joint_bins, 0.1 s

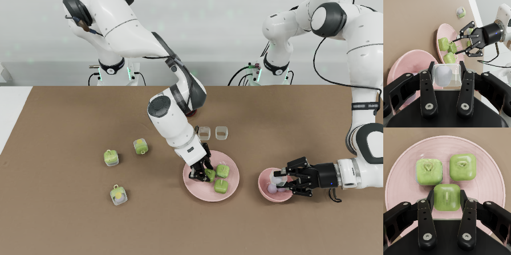R joints 14 35 19 -99 16 151 -56, 624 24 39, 14 45 -88, 95 -30 0, 45. L joints 13 43 -16 -81 -55 98 56, 685 238 112, -11 -91 -40, -46 -31 83, 44. Camera 1042 -65 880, -59 3 -81, 3 100 2

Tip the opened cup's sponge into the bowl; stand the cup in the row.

129 128 127 128 129 128 128 69 130 128 126 128 129 129 148 58
